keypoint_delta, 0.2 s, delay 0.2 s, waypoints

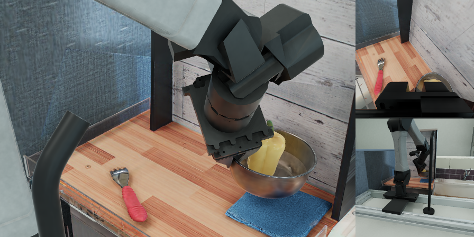R 70 408 572, -3 74 67, 96 -18 23, 5. Camera 487, 0 51 86, 100 0 0

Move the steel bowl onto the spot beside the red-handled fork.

R498500501505500501495502498
